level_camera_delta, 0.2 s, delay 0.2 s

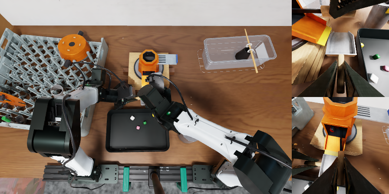R 34 677 272, -10 68 73, 98 -4 17, 14. L -54 742 255, 84 54 9, 10 1 -100, 14. Camera 789, 0 94 33, 100 0 0

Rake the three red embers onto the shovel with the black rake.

R499489466502502505486 L500500500500500500486
